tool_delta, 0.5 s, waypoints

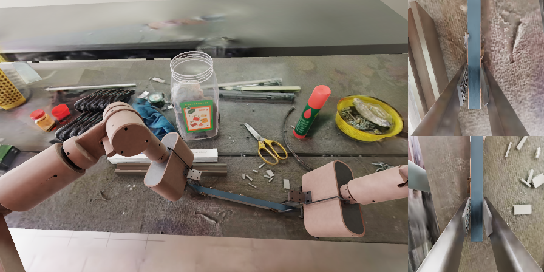R 203 554 145, -36 93 10, 25 -1 97, 18. L -56 555 210, 36 93 -9, -24 1 -97, 18. Camera 573, -4 80 59, 100 5 0

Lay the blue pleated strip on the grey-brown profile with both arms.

R566509481501499500486 L465505442499500499486
